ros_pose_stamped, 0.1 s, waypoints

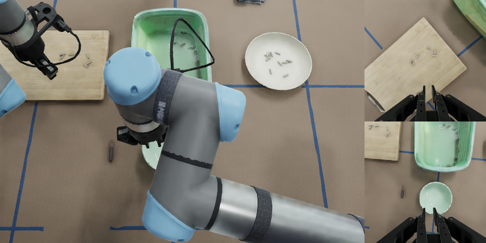R 383 39 140, -1 -1 -100, 10 -100 1, 24. L 602 336 72, 0 1 -100, -65 -76 0, 20. Camera 189 -18 796, 35 -1 -94, -1 -100 1
right_pose: {position: {x: 0.3832, y: 0.0390, z: 0.1398}, orientation: {x: 0.999, y: 0.048, z: -0.006, w: 0.006}}
right_gripper: {position: 0.0237}
left_pose: {position: {x: 0.6024, y: 0.3361, z: 0.0721}, orientation: {x: -0.938, y: 0.348, z: 0.003, w: 0.002}}
left_gripper: {position: 0.0197}

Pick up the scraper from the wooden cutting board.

right_pose: {position: {x: 0.3762, y: 0.1354, z: 0.1141}, orientation: {x: 0.999, y: 0.040, z: -0.021, w: 0.017}}
right_gripper: {position: 0.0242}
left_pose: {position: {x: 0.6032, y: 0.3336, z: 0.0722}, orientation: {x: -0.938, y: 0.348, z: 0.003, w: 0.002}}
left_gripper: {position: 0.0199}
